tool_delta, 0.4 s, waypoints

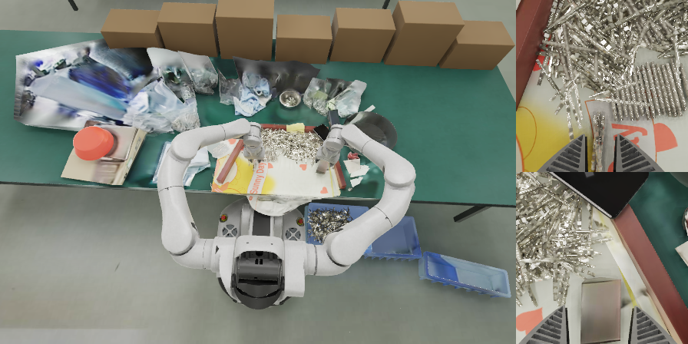R 341 1252 718, 7 98 19, 94 0 -34, 63. L -11 1269 740, 3 98 19, 100 -2 -8, 27. Camera 1317, 0 88 47, 100 0 0

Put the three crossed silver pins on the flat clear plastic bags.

R500500500500500500501 L501496526500500501501
